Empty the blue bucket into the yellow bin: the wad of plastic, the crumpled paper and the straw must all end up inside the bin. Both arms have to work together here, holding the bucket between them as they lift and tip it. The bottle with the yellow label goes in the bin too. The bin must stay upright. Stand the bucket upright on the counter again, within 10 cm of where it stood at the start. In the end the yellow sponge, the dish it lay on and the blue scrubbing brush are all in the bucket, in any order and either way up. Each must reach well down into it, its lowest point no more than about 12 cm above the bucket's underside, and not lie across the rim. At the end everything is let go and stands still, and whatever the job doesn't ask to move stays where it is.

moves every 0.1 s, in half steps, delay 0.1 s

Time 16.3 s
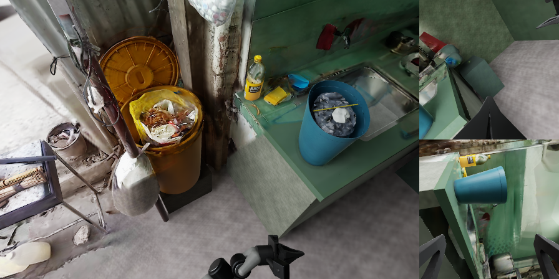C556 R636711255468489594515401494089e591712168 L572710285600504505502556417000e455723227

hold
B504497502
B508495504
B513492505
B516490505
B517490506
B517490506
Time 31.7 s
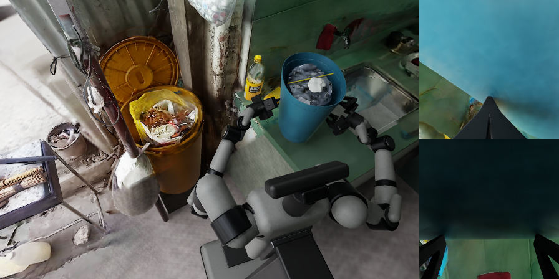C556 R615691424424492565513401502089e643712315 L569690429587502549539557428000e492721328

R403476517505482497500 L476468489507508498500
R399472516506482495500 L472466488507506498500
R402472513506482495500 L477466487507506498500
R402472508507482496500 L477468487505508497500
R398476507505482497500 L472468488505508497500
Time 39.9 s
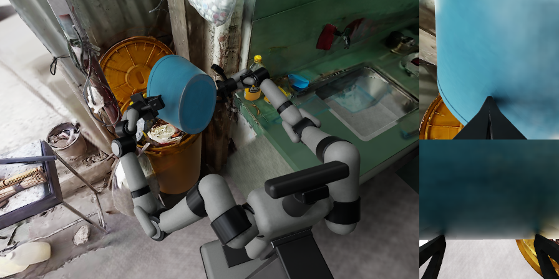C556 R493693431414516451464551579089e586684382 L452675420552524582540578452000e459707307

R477446472518496516500e518494501 L548512500496512501500
R487440475532502518500 L554506502496512499500
R509438478538506520500 L574504503497514497500
R523444478536508519500 L588506506497516497500
R539448481537508517500 L600508507497518495500
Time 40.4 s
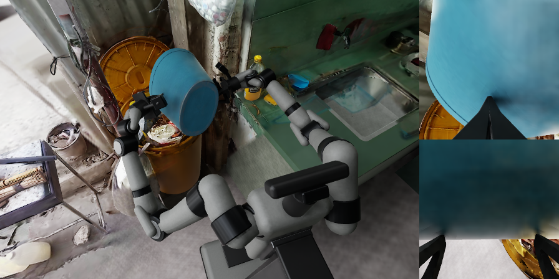C556 R497691432410522462470533590089e596687381 L455673420552524582541577452000e459708307

R546450480537508515500 L606510509498516491500
R522454477523500513500 L582512504498514493500
R522458477521498513500 L580512499497514495500
R534456477528502512500 L591510502498516493500
R532456476526502510500 L591508502500516494500
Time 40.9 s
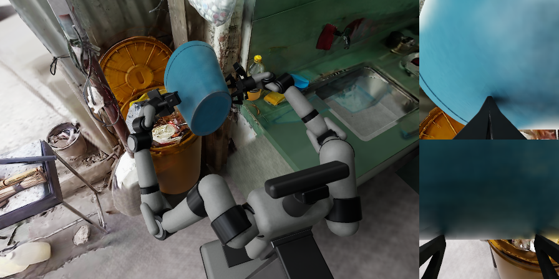C556 R511688434406527478480510598089e611693375 L469673423557521580543575450000e462710308

R532460476524502509500 L588508499498516493500
R540460477528502511500 L596506500498516491500
R540464477527502508500 L599504498500516492500
R539470474524502505500 L597506498500516492500
R544470471525502506500 L601502497500518492500e509504505
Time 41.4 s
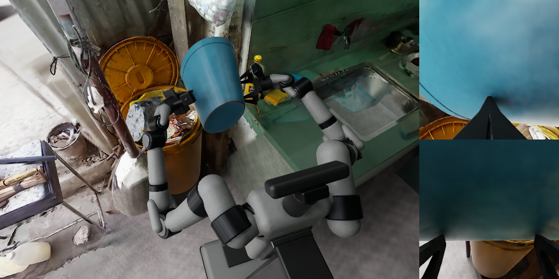C556 R527686435405530494490489599089e625695367 L483674425561517577545573448000e464713309

R545470474527502506500 L604500496500518492500e507502506
R545474470525502506500 L603500491500518494500
R545476468524502505500 L603496489500518494500
R547478468524504503500 L607494490501520490500
R519482472515498505500 L581492489502518494500
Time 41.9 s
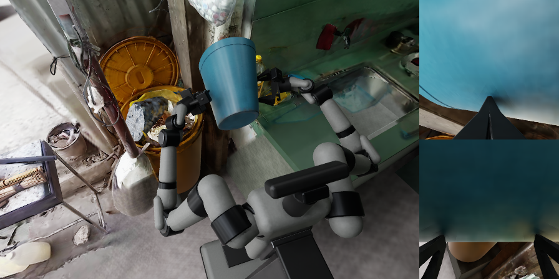C556 R547683434406532512500466594089e636698356 L501677427567513573547569445000e467715311

R519486470516498503500 L582490485502518494500
R537480467523500500500 L597490483502520492500
R550482465525502499500 L612490481503520490500
R517488470514498502500 L580490483502516494500e502494509
R518492468514498502500 L582492479502518494500e500492508
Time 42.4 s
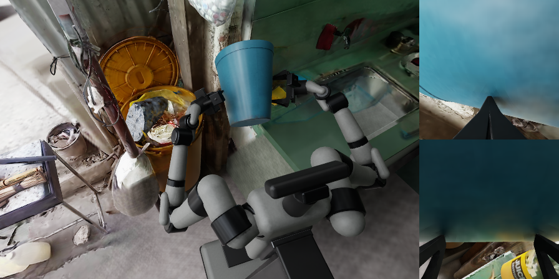C556 R559682433408532523506453588089e641702346 L513677427570510570548566443000e470716314

R536486463523500501500 L597490477502522494500
R545488461526500497500e506526443 L607494478500524492500
R543494463524502497500e503524442 L605496477500522492500
R542494458526502497500 L606500475498522491500
R537496459526500497500 L601502476498522491500
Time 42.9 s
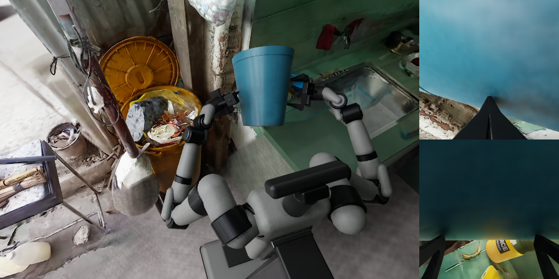C556 R575682430412530537511438578089e641709334 L529678426576506564546564439000e472716317

R535498458526500497500 L600504474498522491500
R538498457526500495500 L601504470500522492500
R538500457524500497500 L602502468500524492500e514496517
R540504458525500495500e489514447 L600502465500524492500e514496517
R540504458526502495500e488512448 L599500463500526492500
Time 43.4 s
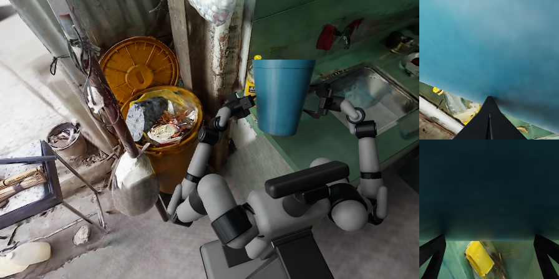C556 R592683423418525551515423562089e637717320 L546683425582504557543561433000e477717320

R539508462526502495500 L599498463502524492500
R536512463525504495500 L599500463504524495500
R539512462527504494500 L598500460504524495500
R537512461526504495500 L598500460502524492500
R536516463526504495500 L596502458502524492500
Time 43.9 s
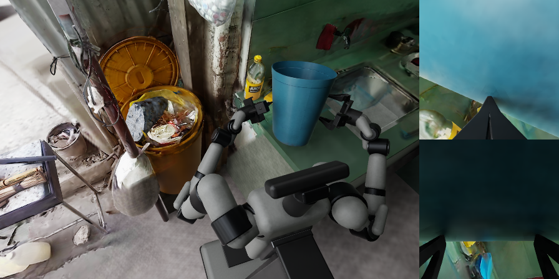C556 R609687416424516563516411543089e632721308 L563689422588503547537558428000e481718323

R536518463527504494500 L592502457504524495500
R534520464527504494500 L591504454503524497500
R531522466528504492500 L587506455503522497500
R531526466530504492500 L585508454503522497500
R526526470525504493500e469518505 L580506455504522495500
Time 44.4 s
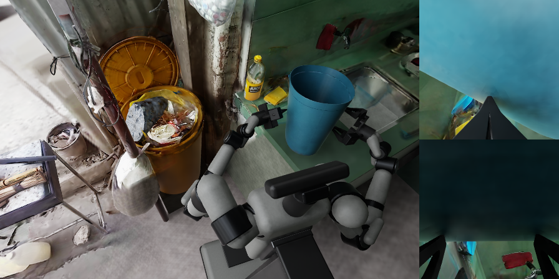C556 R623694407431504572516403521089e625725303 L578696417593503538529557423000e487719326

R525532474526504491500e468518515 L578510457504522495500
R521536477531504488500 L577514458504520495500
R513534483524502490500 L568510460503518497500
R503532489512500495500 L558506461504516495500
R496530493506498495500 L553506464504516493500
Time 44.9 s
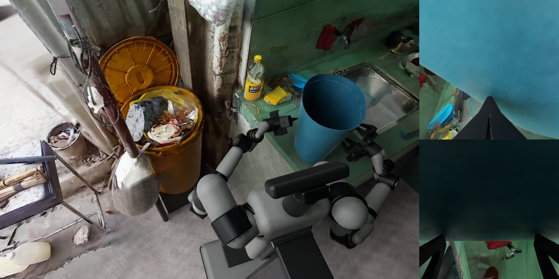C556 R634703400438493578512401500089e618729305 L590705414596505529521557421000e493720328

R493532496 L550510465504514495500
R490526497501496496500 L546502466504514495500
R485514500504496495500 L541490466504512495500
R478514504504494495500 L537490467504512495500
R477514506502494494500e504498501 L534490469504510495500
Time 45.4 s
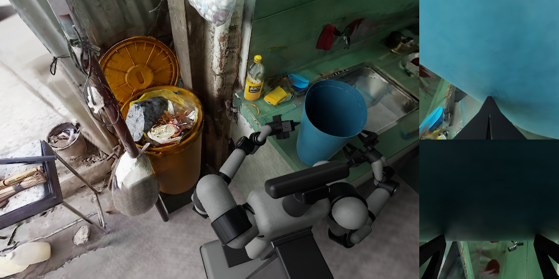C556 R638710398440492579512401499089e617730306 L594711413596505527519557420000e495721328

R475516507501492496500e506496500 L534492469504510495500
R476514503501492496500 L535490467504512493500
R474516503502492494500 L535492467504512493500
R474514505502492494500 L533492466504512495500
R471510506502490494500 L531488467503510497500
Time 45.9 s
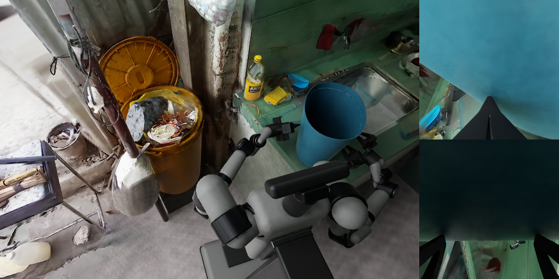C556 R638713398441491580513401498089e617730306 L595714413596504526520557420000e496721328

R471510506500490494500 L530486469503510497500
R471508506498492493500 L530486469503510497500
R473508507498492493500 L531486467503510497500
R473506507498492493500 L531486467503510497500
R500500500500500500500 L500500500500500500500
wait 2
L503498497
L503496497
L503496497
L503498497
hold
L502496499
L502496499
L501496498
L501496498
hold
R523498492 L475498505
R547496483 L450498512
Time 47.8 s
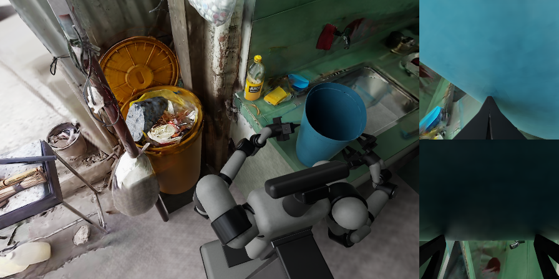C556 R639714398440491580512401498089e618729306 L595714413597503526519558421000e496722328

R553480497502498507500 L441516495495506496500
R543466511504496514500 L441538474492510493500
R533460522506494514500 L449546460492512493500
R529456528506496514500 L457550456490512493500
R526454531506496516500 L459554456487512494500
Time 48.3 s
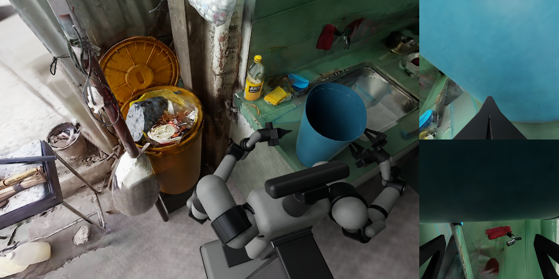C556 R647710399437486577518402497089e628724309 L585718406599498515514555418000e491722323

R523450536506494516500e539470522 L464556454487512494500
R520466523503498511500e528476511 L474538476490506497500
R518468524503500511500 L474536476491506495500
R520464531504498516500 L472538462492510493500
R522456538505496518500 L468550453490512493500
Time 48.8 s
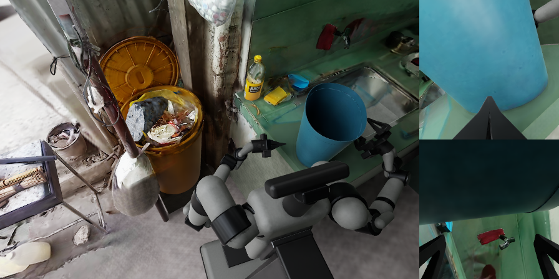C556 R650703406435477573528404495089e635719314 L580727395600492503507549413000e488724318

R518460524505498512500 L477540472490506497500
R517464526505500512500 L474534474489506497500
R520462531504498516500 L470536462490510493500
R520454539505496518500 L467548450488512492500
R519446541506496516500 L461554449481510494500
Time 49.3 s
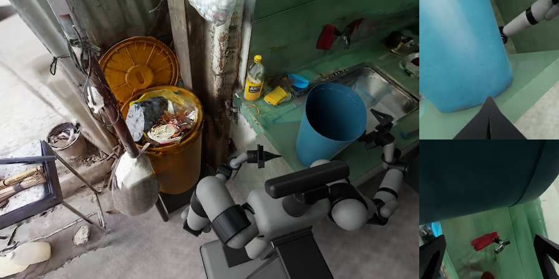C556 R652696413435468569538408493089e640715320 L575735384599486493500544410000e486725313

R517450541504496514500 L456544451481508494500
R518450539502496513500 L454540451481506492500
R514448538500496513500 L450538452477504493500
R511450539501496511500 L443536452475502494500
R513452539501498511500 L440530455474500496500
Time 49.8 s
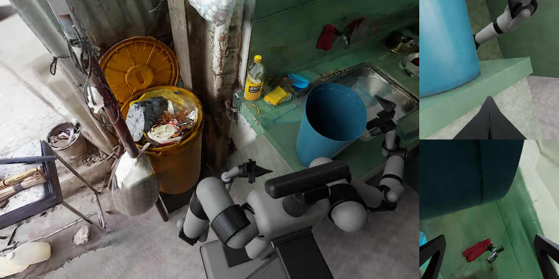C556 R653687422434461564547412495089e645707329 L565744371596476488495529404000e482725306

R510452536500498508500 L437524458472498496500
R509452534498498508500 L435516460472496496500
R510460530496498507500 L439514467473496498500
R508464529496498505500 L438510469471494500500
R505464531495498503500 L433504472469492499500
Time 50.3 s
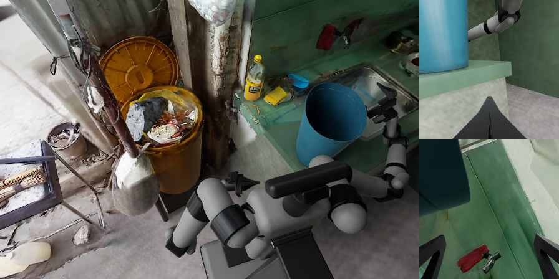C556 R653678430433459562551414498089e648700335 L551748361595470495498509400000e473720296

R505468525 L441506480475492501500
R504468522496498501500 L440504484472490502500
R503472526491498502500 L432498482466488500500
R504476522494500500500e497496511 L446500486474490503500
R501472519496498499500e495500511 L441502487474490505500
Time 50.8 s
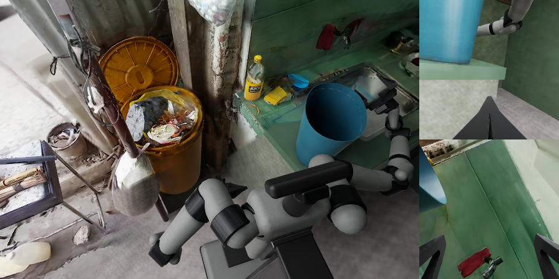C556 R651674436430463561549413505089e650694339 L536748355595469509504486401000e463711288

R503470520495498503500 L436490489468486503500
R504472514 L446496492475490505500
R500478515494500500500 L442500491475490505500
R497476518492498498500 L436490491468486503500
R498476514 L448496493475488505500
